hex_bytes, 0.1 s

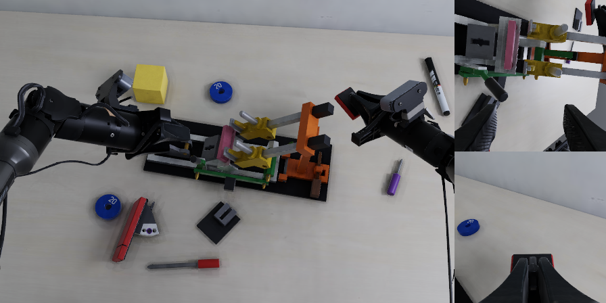R 250 822 473, -58 34 74, 80 11 59, 9. L -94 754 359, 75 64 13, 65 -76 0, 55. Camera 951, 0 91 41, 100 0 0

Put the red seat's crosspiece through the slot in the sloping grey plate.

8C77A478D7B38708C0FFF73E86073B780862775717
